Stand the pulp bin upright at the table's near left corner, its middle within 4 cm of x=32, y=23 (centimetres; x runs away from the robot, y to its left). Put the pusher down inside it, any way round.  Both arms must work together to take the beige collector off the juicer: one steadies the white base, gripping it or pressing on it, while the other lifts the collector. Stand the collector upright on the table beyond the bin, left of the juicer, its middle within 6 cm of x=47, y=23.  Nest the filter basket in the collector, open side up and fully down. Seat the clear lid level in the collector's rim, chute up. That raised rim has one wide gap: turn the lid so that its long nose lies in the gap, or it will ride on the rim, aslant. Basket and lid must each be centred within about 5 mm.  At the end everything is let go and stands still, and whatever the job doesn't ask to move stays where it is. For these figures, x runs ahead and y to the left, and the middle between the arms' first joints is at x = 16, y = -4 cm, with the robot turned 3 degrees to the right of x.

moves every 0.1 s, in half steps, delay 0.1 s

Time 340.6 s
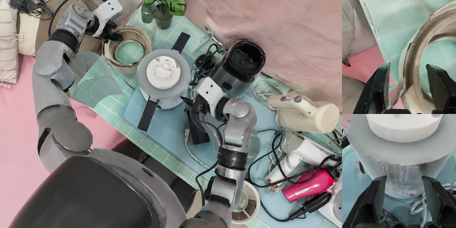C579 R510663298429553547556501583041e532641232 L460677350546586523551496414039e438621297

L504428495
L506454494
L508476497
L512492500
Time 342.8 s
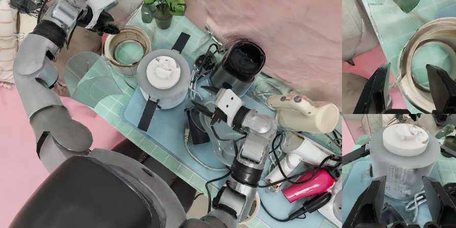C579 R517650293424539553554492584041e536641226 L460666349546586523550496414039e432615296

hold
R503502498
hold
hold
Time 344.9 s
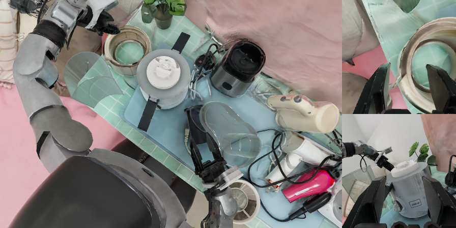C579 R520645264473479594585542533041e525634181 L460666349546586523550496414039e432615296

R611552392461598570500e472430440
R602574369452598563500e476428451
R585586349445592559500e480428461
R561588334440586552500e482430468
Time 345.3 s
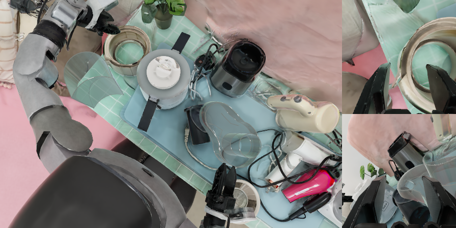C579 R539654244534505594562573473041e521622171 L460666349546586523550496414039e432615296

R537580330441578545500e485436476
R515566337444568535500e489446483
R500550354450554529500e491454489
R490534383460540523500e495464492
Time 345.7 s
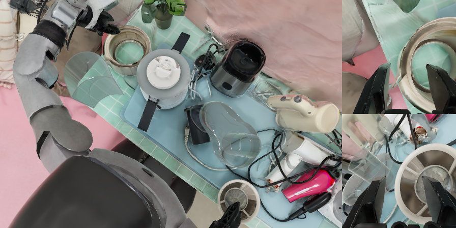C579 R546667217565544562521568430041e519612167 L460666349546586523550496414039e432615296

R488522420472524515500e495474496
R487512456484512508500e496486498
R487506475490504504500
R488504484493500504500
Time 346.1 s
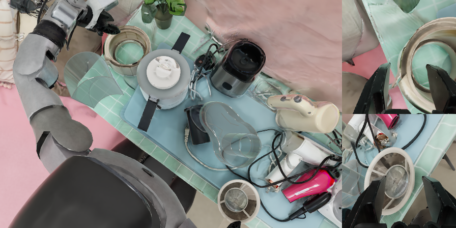C579 R546670206569556545505559419041e519609166 L460666349546586523550496414039e432615296

R488502489
R488502489495498503500
R487502487
R490502492
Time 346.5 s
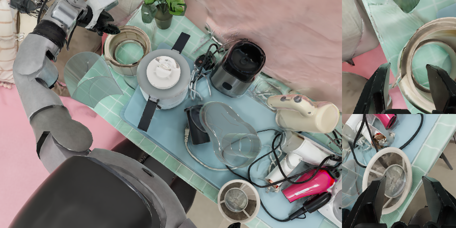C579 R546670205569557544504558419041e519608166 L460666349546586523550496414039e432615296

R494502494
R496502498
hold
hold
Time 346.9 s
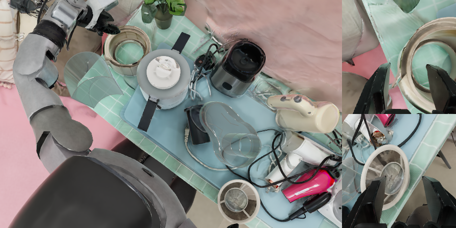C579 R545670204568558545505557418041e519608166 L460666349546586523550496414039e432615296

hold
hold
R508508505
R515514509
R517518513500502500500
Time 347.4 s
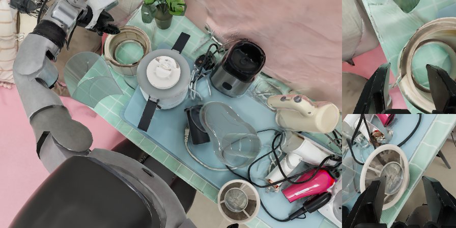C579 R545671205568558545505557418041e519608166 L460666349546586523550496414039e432615296

R518522510498504501494
R521524511500502500494
R522526512
R516518506e487514499
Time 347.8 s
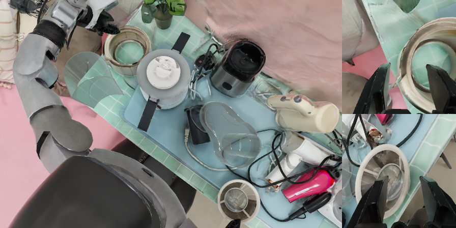C579 R548676207568559544504557418035e519612167 L460666349546586523550496414039e432615296

R517516508499502498495e485514498
R522516512499500498495
R528520518
R521514511
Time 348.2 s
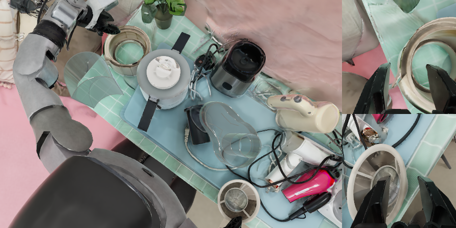C579 R550679208568559544504556417031e518615168 L460666349546586523550496414039e432615296

R511508502
R508500502e489502498
R508498502501502497470e489502498
R508496505502500496470
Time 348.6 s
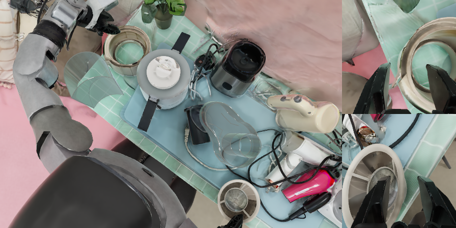C579 R551680209568560543503556417024e518616168 L460666349546586523550496414039e432615296

R509494504501500497483
R504500500500500500492
R504500500500502500492
R504500500502502499492
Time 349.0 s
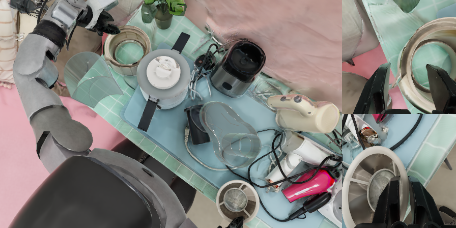C579 R552680209568559544504556417009e518616168 L460666349546586523550496414039e432615296

R495462503
R485424507
R479390516
R482378528508498495493
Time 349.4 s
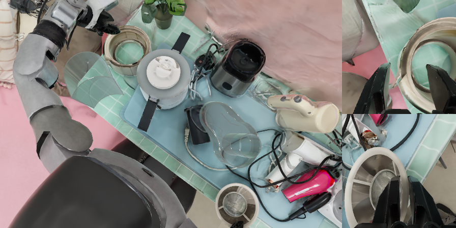C579 R550674207567562541502553415008e518610167 L460666349546586523550496414039e432615296

R482378528508498495493
R483376530508498495493
R493414526510498494493
R503452524512500493493
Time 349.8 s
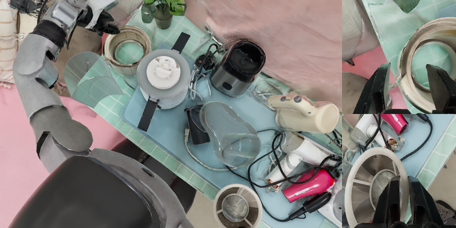C579 R546656209567562541503552415008e521596167 L460666349546586523550496414039e432615296

R505482516510500494493
R501490509
R500492507
R500492507
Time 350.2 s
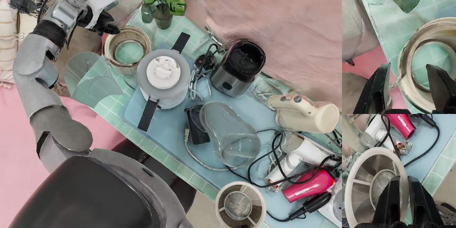C579 R546652211568560542504555416008e521594168 L460666349546586523550496414039e432615296

R500494504
R499496503
hold
hold
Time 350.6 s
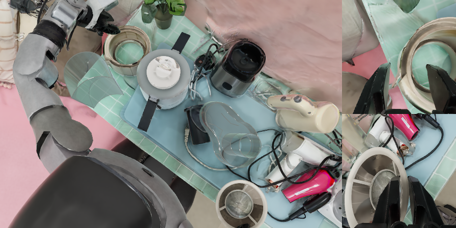C579 R547651212569558544505556418008e521594168 L460666349546586523550496414039e432615296

hold
R499502503e500500500
R497502514504496500493e496508498
R496504531511490498493e491520494
R493506549514484496493e485532491
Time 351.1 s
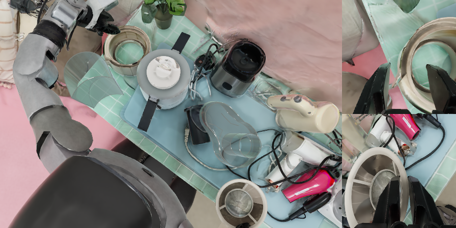C579 R546651213569557545506558419008e521595167 L460666349546586523550496414039e432615296

R491508565516478492493e481546488
R490506577519474488493e479560492
R487506588520470487493e479570497
R486506598518466484493e481580503
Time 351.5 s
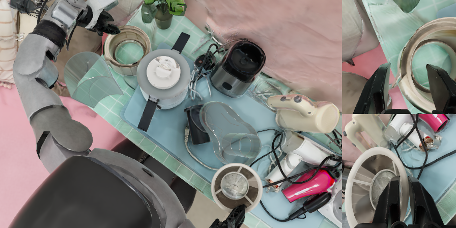C579 R545652225565548559517567428008e517604166 L460666349546586523550496414039e432615296

R485504607517464482493e484590512
R482502613515464479493e489598524
R481498616513464475493e493600538
R479496617509466473493e496600550
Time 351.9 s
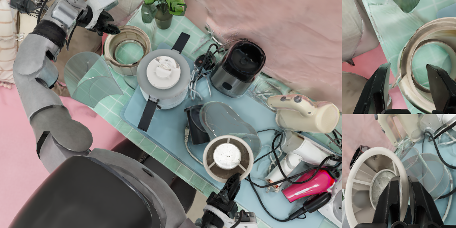C579 R543652244556532577538573443008e514620169 L460666349546586523550496414039e432615296

R481492616506468472493e501594561
R483488615503472472493e505588572
R483484612502474473493e508578580
R484480605500478474493e508566585
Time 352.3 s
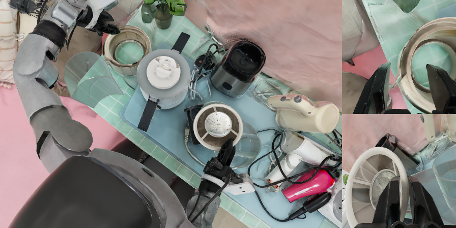C579 R539650265545518588558569456008e514637180 L460666349546586523550496414039e432615296

R483478596499482477493e508554585
R483476586499484479493e508542580
R486474575500486481493e508532573
R489476561499490484493e506522562
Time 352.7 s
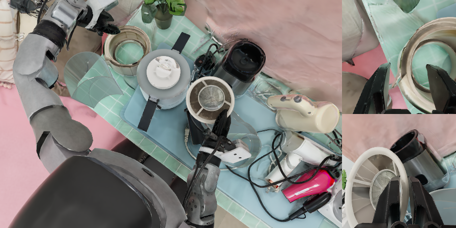C579 R536646282536512593572560464008e515646194 L460666349546586523550496414039e432615296

R491478546500494488493e507514548
R495482529500496493493e504508533
R498486515e503504517
R503488508
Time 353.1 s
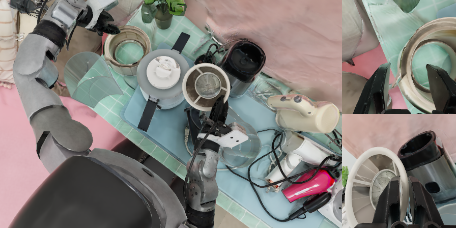C579 R534644289532512594577555467008e516649201 L460666349546586523550496414039e432615296

R503486505
R503486505
R503486505
R503486505
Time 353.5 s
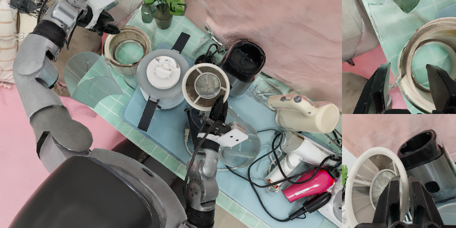C579 R534644289532512594577554467008e516649202 L460666349546586523550496414039e432615296

R502488503
R499492503
R499494503
R500496500
